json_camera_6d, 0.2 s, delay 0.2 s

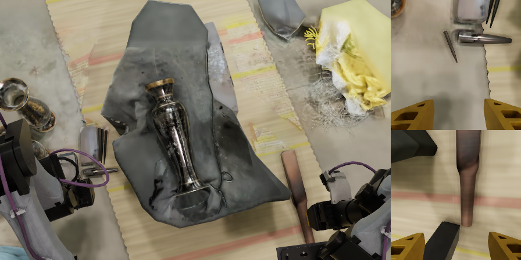R 308 204 1197, -30 19 93, 94 -12 33, 51. L -295 152 1231, -3 -1 100, 98 -20 2, 39. Camera 1357, 0 -24 -97
{"right": {"position": [0.308, 0.204, 1.197], "rotation": [-0.169, -0.975, 0.141, 0.938, -0.116, 0.327], "gripper": 0.051}, "left": {"position": [-0.295, 0.152, 1.231], "rotation": [-0.199, -0.980, -0.015, 0.980, -0.199, 0.023], "gripper": 0.039}}

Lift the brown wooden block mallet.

{"right": {"position": [0.311, 0.211, 1.242], "rotation": [-0.188, -0.976, 0.109, 0.938, -0.146, 0.315], "gripper": 0.050}, "left": {"position": [-0.302, 0.152, 1.276], "rotation": [-0.214, -0.976, -0.030, 0.976, -0.215, 0.042], "gripper": 0.038}}
